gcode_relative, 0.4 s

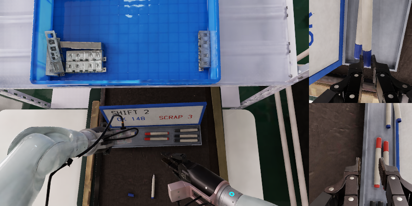R 416 20 131, 34 67 -65, 82 13 56, 23. L 483 227 100, 14 -6 -99, -98 -18 -12, 10. Camera 452 25 871, 22 6 -97, 5 -100 -5

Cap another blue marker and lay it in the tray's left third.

T1 G91 G1 X3.9 Y0.4 Z-7.1 A0.6 B9.7 C-9.1 S24.5
T2 G91 G1 X1.0 Y0.7 Z-9.3 A1.4 B-1.1 C-4.6 S0.0
